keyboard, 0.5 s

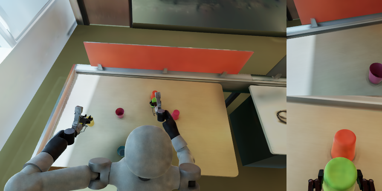R 140 1253 745, -9 56 82, 99 0 11, 62. L -382 1092 512, 12 59 80, 98 7 -20, 26. Camera 1344, 2 84 54, 100 -3 0

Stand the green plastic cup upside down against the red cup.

R> x16 L> a38 f54 s28 k2 e3 j2
